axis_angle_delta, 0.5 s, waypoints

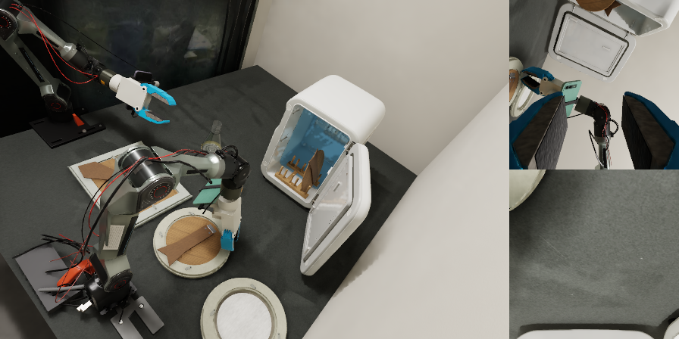R 340 -359 37, 14 -22 -97, 73 68 -5, 26. L 277 60 228, 54 -84 -1, 36 23 91, 49. Camera -44 -707 863, 52 50 -69, 83 -50 27

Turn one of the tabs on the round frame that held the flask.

right position: -0.9 1.0 -0.4; rotation: -0.02 0.03 1.00 17.0; gripper: 2.5
left position: 0.0 0.0 0.0; rotation: 0.38 0.91 -0.18 0.2; gripper: 5.0
